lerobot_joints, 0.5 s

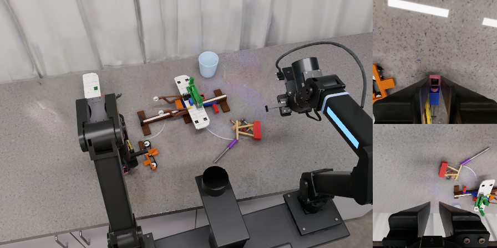R joints -5 64 45 -45 0 0, 258 -275 254, 41 -5 -91, 10 100 -1, 16. L joints -4 126 57 -24 -1 -9, 302 229 23, -6 1 -100, -8 100 2, 16. Camera -237 174 1146, 50 -14 -85, -28 -96 0
{"right_j1.pos": -4.8, "right_j2.pos": 64.4, "right_j3.pos": 45.2, "right_j4.pos": -45.3, "right_j5.pos": 0.5, "right_j6.pos": 0.3, "right_grip.pos": 19, "left_j1.pos": -3.7, "left_j2.pos": 126.5, "left_j3.pos": 57.4, "left_j4.pos": -23.7, "left_j5.pos": -0.7, "left_j6.pos": -8.7, "left_grip.pos": 19}

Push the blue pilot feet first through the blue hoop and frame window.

{"right_j1.pos": -4.8, "right_j2.pos": 64.4, "right_j3.pos": 45.2, "right_j4.pos": -45.3, "right_j5.pos": 0.5, "right_j6.pos": 0.3, "right_grip.pos": 17, "left_j1.pos": -3.7, "left_j2.pos": 121.4, "left_j3.pos": 57.9, "left_j4.pos": -28.8, "left_j5.pos": -0.7, "left_j6.pos": -8.7, "left_grip.pos": 0}
